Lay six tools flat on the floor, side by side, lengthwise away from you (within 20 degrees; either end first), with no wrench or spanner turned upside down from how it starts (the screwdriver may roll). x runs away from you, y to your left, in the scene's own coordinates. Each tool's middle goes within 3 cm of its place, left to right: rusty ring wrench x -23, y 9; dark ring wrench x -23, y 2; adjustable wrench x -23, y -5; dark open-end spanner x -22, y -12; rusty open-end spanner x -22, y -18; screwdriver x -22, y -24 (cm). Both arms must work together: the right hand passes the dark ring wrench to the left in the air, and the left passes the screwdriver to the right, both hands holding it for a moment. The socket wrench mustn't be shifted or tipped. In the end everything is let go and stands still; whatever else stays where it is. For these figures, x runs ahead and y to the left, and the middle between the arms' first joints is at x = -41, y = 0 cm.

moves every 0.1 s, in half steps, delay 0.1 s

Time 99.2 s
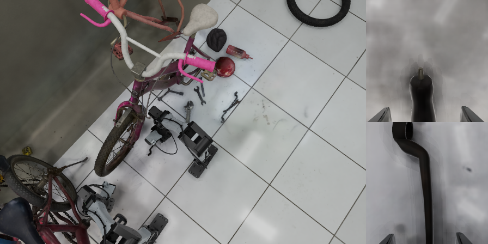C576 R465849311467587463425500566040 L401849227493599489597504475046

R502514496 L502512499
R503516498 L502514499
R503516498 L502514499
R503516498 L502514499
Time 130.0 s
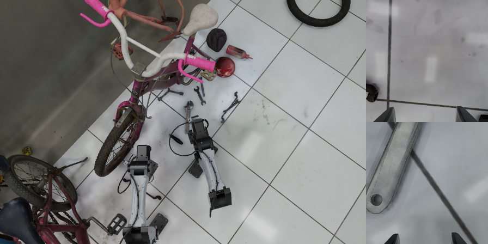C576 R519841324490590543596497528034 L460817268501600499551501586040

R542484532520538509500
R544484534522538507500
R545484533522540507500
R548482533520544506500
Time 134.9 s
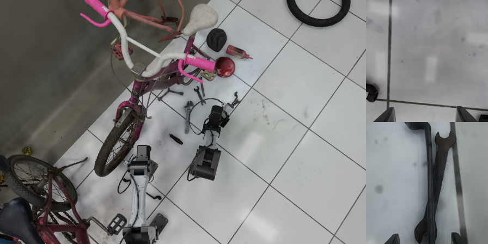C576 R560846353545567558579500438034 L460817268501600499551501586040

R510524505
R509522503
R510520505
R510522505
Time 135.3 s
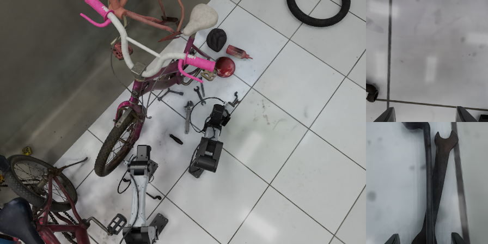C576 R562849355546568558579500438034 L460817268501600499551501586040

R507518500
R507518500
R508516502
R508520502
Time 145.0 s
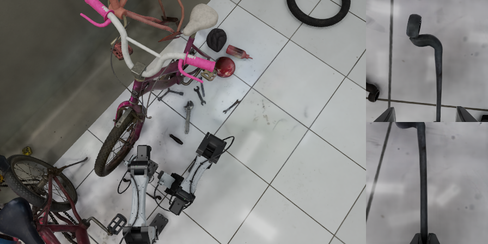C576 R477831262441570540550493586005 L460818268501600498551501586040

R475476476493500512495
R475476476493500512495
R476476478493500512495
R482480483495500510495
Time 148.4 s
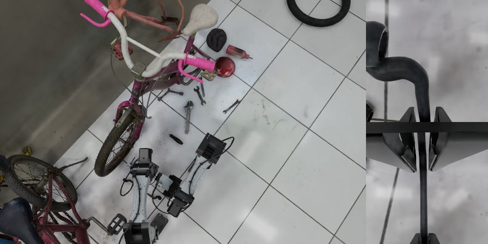C576 R473828259437568538550499586006 L460830266501600498551501586010

L500500500500500500494
L499500498500500500494
L500500500500500500494
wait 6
R502500499502500499526
R502500499502500499526
R500500500500500500517
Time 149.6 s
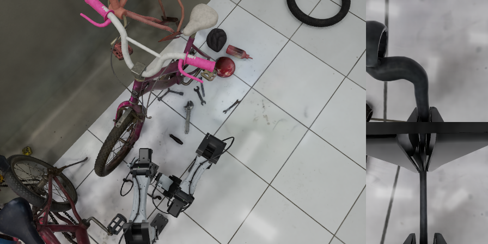C576 R473828259437568538550499586021 L460830266501600498550501586006

hold
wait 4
R515484490
R530468480
R537458473494504502500 L496510493505504504494
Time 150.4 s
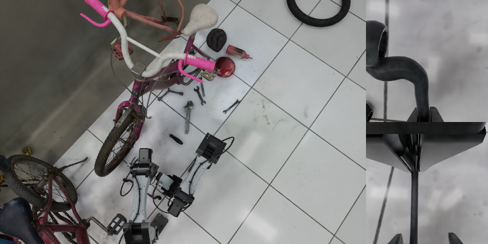C576 R474828260438568539550496586030 L460830266501600498550501586006

R539456472487508506500 L491522487507508507494
R537478502485518503507 L489530479508512509494
R532496524484526501507 L486530478508514512494
R530506542482530498508 L481530482508516512494
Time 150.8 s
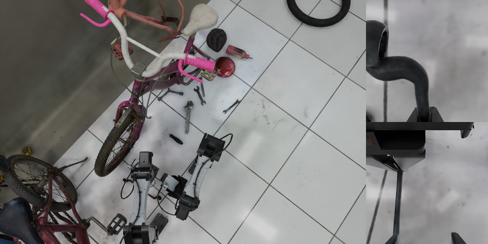C576 R481822259438567542551493586033 L459834265500600502552498585006

R529514555484530494505 L477530484506516513494
R531522566487530492505 L471528493501516509494
R532526570491530489500 L467524500496516505494
R532526570490528488500 L464522511494514502494
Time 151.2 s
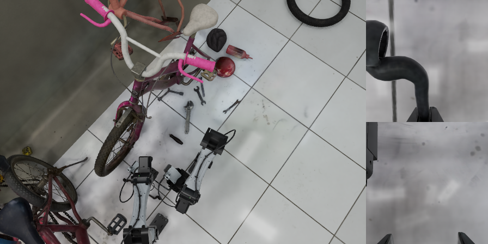C576 R484822269445570545563500578043 L456839263497600507558496582006

R529524570488528486500 L468526516489516498494
R529524570490526485500 L472530523490514495494
R529524567491524482500 L476522532494514494494
R529526567491522479500 L481522534496514493494
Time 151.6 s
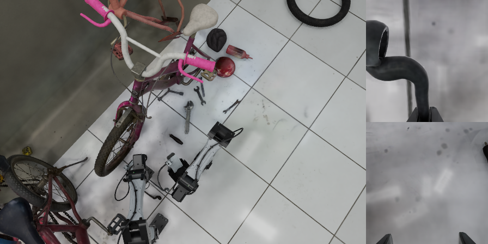C576 R487824281455575549576504565043 L450844263497600500561501579006

R528524565490520480500 L487526532498512494494
R526524562489518479500 L491534527499510496494
R527524559487514480500 L495536522499508496494
R526526557487512480500 L498538516498506497494
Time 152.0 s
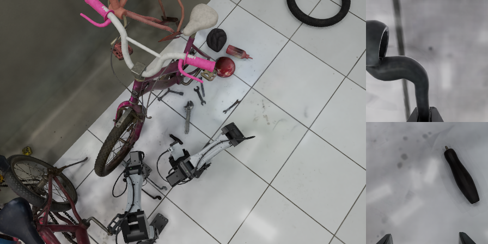C576 R491825294467580551587504550043 L448848266499600499564501577006

R526528555486510478500 L501544509497504495494
R525526553483508478500 L502540503495504496494
R524528551483504478500 L504538495495504496494
R522528548480502480500 L505528492493502497494
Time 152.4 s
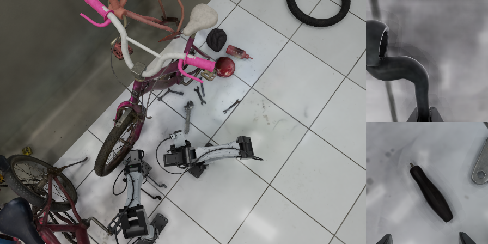C576 R495827306479584550594504533043 L447853269499600501565500576006

R520528545476502482500 L505520492493502497494
R517528544476502485500 L505516492495502496494
R514528543474502486500 L505516492495502496494
R510526544473502491500 L505516492495502496494
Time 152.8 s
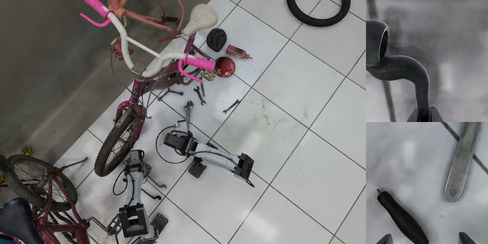C576 R499829316489588547598501521043 L447854268500600500565500576006

R505520544473504496500 L504514495495502496494
R498512549475506502500 L504512495
R494506554477508505500 L502508496
R493504559478510507500 L502504499
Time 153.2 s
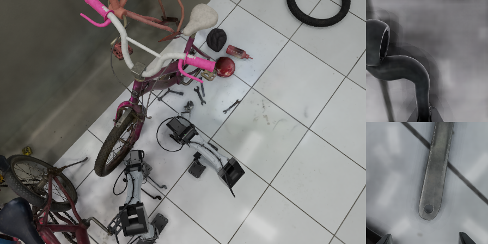C576 R504834326501593536599495509043 L448855268502600499565500576006

R494504561481512508500
R494506561482512509500
R494506564483514511500
R488504544488508510500
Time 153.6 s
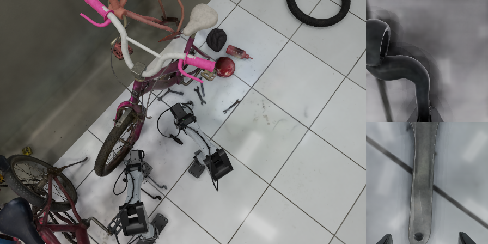C576 R507836336506597525600494498043 L448855268502600498566500576006

R487508539490506511500
R488512536493508512500
R489514541493508512500
R487510528493506512500
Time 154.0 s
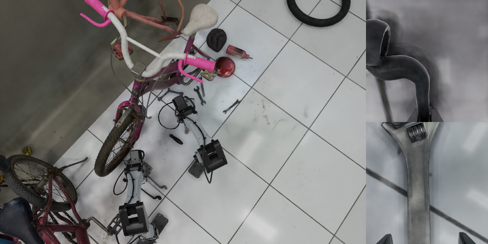C576 R508838342507598520600494493043 L448855268502600498566500576006

R485510524495502510500
R483510521497502509500
R484514520497500509500
R485512517497502509500
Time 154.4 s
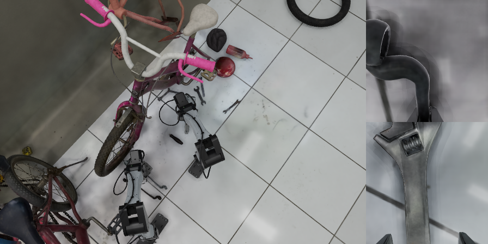C576 R509841345507598517599494489043 L448855268502600498566500576006

R487512516497502509500
R487514516497502509500
R487514516497500509500
R486512512497500509500
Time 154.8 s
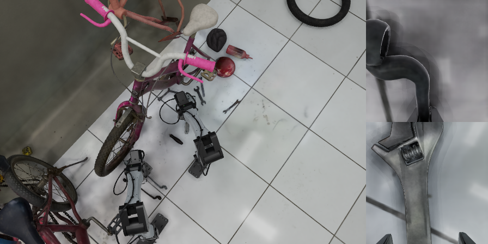C576 R509843347507598517599495488043 L448856268502600498566500576006

R486506507498500508500
R484504505498500508500
R486504504498498508500
R485504503495498508500
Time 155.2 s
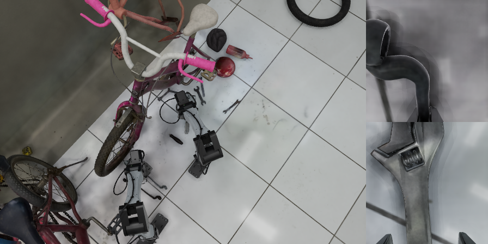C576 R509844347507598517599495488043 L448856268502600498566500576006

R485504503495498508500
R488504503497500507500
R491498504
R494496506
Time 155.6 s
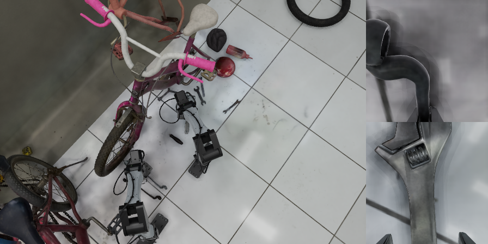C576 R508845347505599515599497488043 L448856268502600498566500576006

R496496505
R499498503
hold
hold
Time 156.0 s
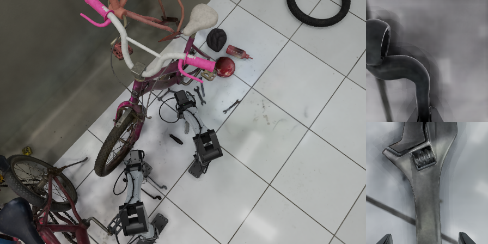C576 R507844348503599516599498488043 L448856268502600498566500576006

hold
R501510502 L497500499501500502530
R503520501500496500500 L498500501501500502530
R504530495 L500500500500500500519
R507538486496496498500 L504500499
R509546477491496497500 L504484499
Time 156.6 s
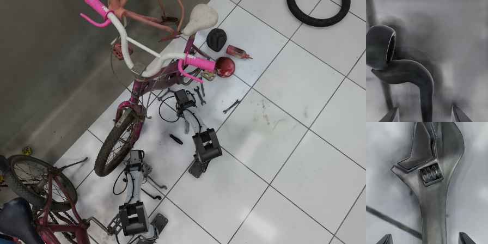C576 R506845351502598520599500489043 L447856268500600498566501575034

R511546476491496497500 L504470499
R510546479491496497500 L505446504
R509546477492496495500 L501424516508500497500
R507546478492496495500 L503412519518500502500
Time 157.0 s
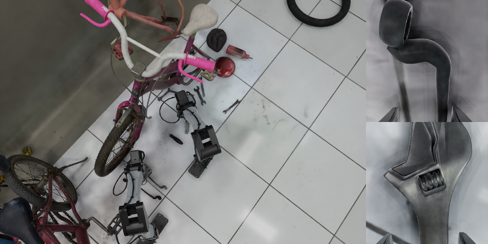C576 R507850351502598519599500490043 L448854264501600492566505575034

R509544477491498497500 L506412513526502507500
R509534477491498497500 L513430487529502515500
R511524476493498497500 L520454461529502519500
R509518477493498497500 L519472442525502520495
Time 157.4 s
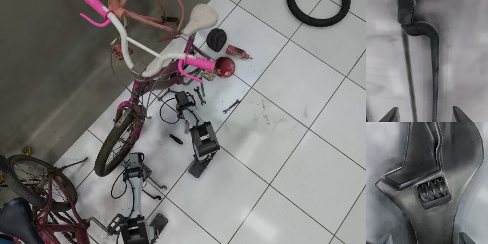C576 R507854351502598518600500491043 L448843263497600503567500574034

R509516477493500497500 L513476439525500520495
R507514478493500497500 L492470448516504513500
R509514477493500497500 L478464452507508507500
R507512481494500499460 L466462463497512499500
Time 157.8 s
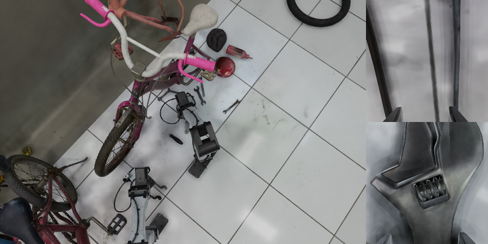C576 R507855351502598518600499491043 L450839254488598514569497573030

R504508488497500499460 L463466469492516495500
R505506490496500498478 L470468484496518493500
R505506490496500498477 L486466507503518493500
R505506490496500498477 L490464514505516492500
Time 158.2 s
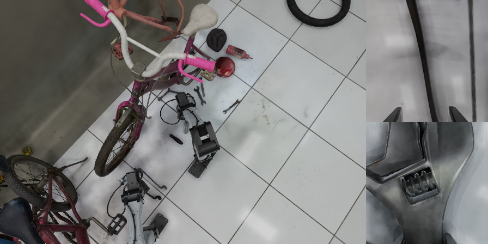C576 R507856350501599517600500491024 L444837246489599507571503570030

R505506490 L490466511503514491500
R505506490 L490470511503510491500
R505506492 L492472510502510492500
R505506492 L493472512503510493500
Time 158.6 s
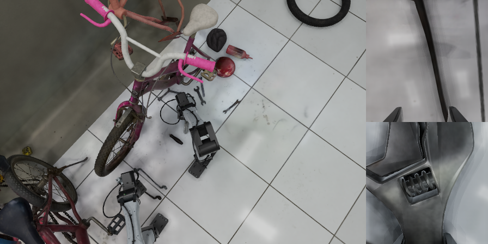C576 R507856350501599517600500491024 L441834245491599505574503567030

R505506490 L492472513505510492500
R503506491 L490472511505508492500
R503506491 L494476513505508492500
R506506491 L500480514506506494500
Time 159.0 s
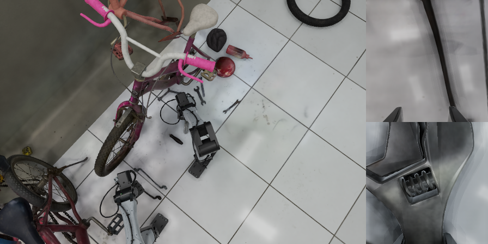C576 R507856350501599517600500491024 L439832244493600503576504565030

R505506490 L503482515507504496500
R503506491 L504482514508502495500
R503506491 L503482515508502495500
R503506491 L503482515508502495500
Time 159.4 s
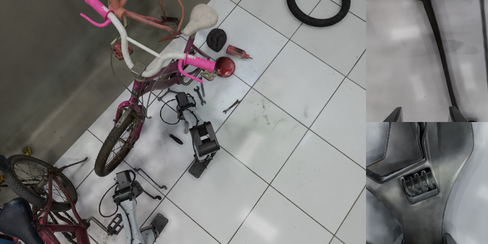C576 R507856350501599517600500491024 L439832245493600503577503563030

R505506492 L503484512507502496500
R505506492 L503490508
R505506490 L502494503
R505506490
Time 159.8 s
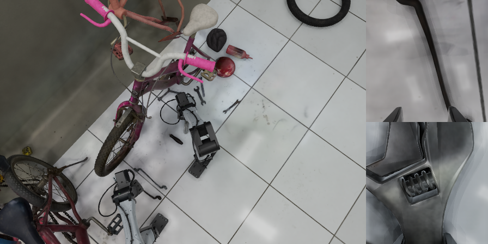C576 R507856350501599517600500491024 L439830246496600505578500563030

R505506490
R505506490
R503506491
R505482490
R504458488
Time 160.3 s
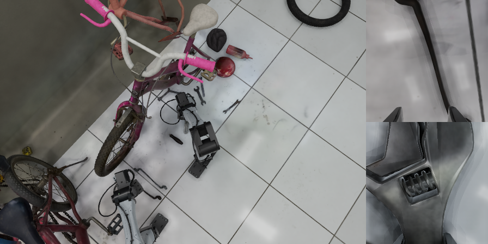C576 R507856350502599517600500491024 L439830246496600506578500563030

R501436487
R489418505509500503490
R470414512519492507490
R457418507523486509490
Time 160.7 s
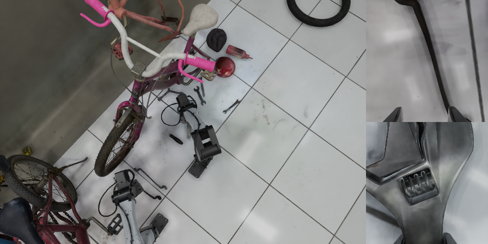C576 R510851342505600507600495492024 L439830246496600506578500563030

R447438489518478510490
R444452477517476511490
R445466467514474510490
R448476453508472509490
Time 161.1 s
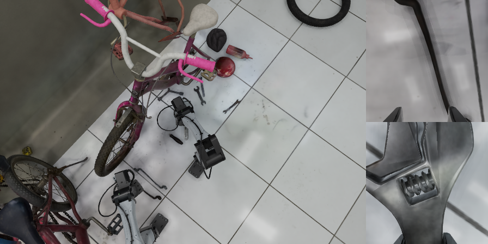C576 R505845339502599513600498502024 L439830246496600506578499563030

R450480449507472507490
R448480450505474508490
R448480450507474510490
R448482450507476510490
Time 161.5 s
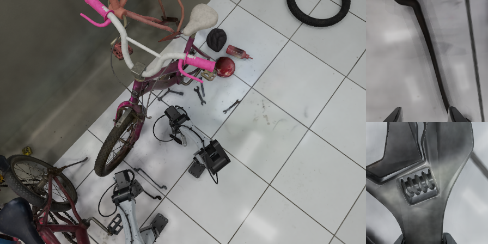C576 R497845328499599513598499521024 L439830246496600506578499563030

R449482447505476511490
R449482447504476509490
R449482447504476509490
R449482447504476509490
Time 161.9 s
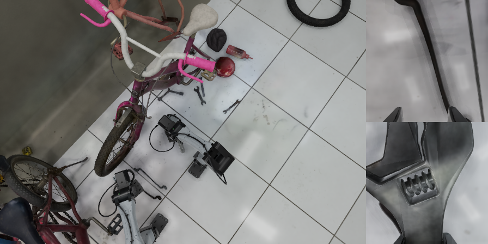C576 R491845319495599513593500537024 L439830246496600506578499563030

R449482445502476511490
R449482445502476511490
R450482442501476509490
R450482442499478510490
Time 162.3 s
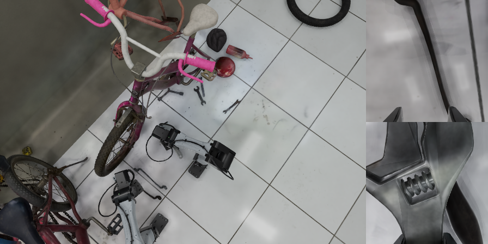C576 R484845309492599511585501553024 L439830246496600506578499563030

R448484443498478508490
R447484441500478507490
R440482441501478509490
R434478443502478511490
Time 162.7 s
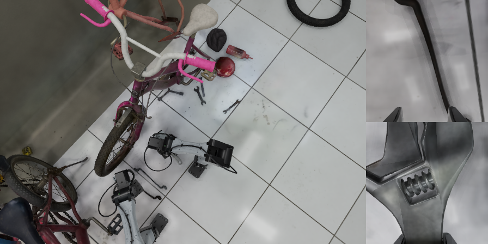C576 R481846299493599508576500565024 L439830246496600506578499563030

R426476445503480512490
R423476445504480514490
R426480445506482513490
R429482446508482512490
